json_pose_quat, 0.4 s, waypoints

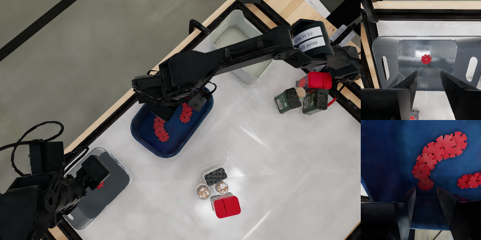R 293 -70 35, 17 -1 -99, -18 98 -4, 35. L 257 279 101, 1 0 -100, 1 -100 0, 38. Camera 140 48 755, 11 -10 -99, -70 -72 -1
{"right": {"position": [0.293, -0.070, 0.035], "rotation": [0.085, -0.094, 0.992, -0.013], "gripper": 0.035}, "left": {"position": [0.257, 0.279, 0.101], "rotation": [0.002, -1.000, -0.003, -0.003], "gripper": 0.038}}

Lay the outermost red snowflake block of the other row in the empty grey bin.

{"right": {"position": [0.293, -0.070, 0.034], "rotation": [0.089, -0.106, 0.990, -0.013], "gripper": 0.036}, "left": {"position": [0.257, 0.278, 0.124], "rotation": [0.001, -1.000, -0.004, -0.004], "gripper": 0.036}}
